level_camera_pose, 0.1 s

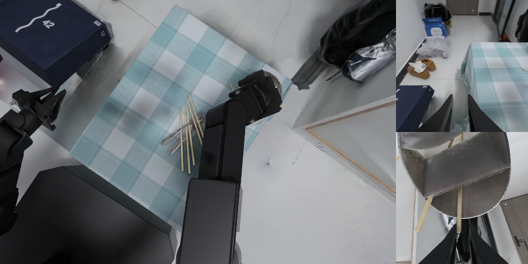R 186 728 177, 53 74 42, -46 -16 87, 15. L -363 762 174, 51 36 78, 84 0 -55, 19. Camera 936, 0 100 9, 100 0 0
R546682294553574542454484587015 L409690294551536578584500445019

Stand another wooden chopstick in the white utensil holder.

R546681293552575542456481588015 L409690294551536578584500445020
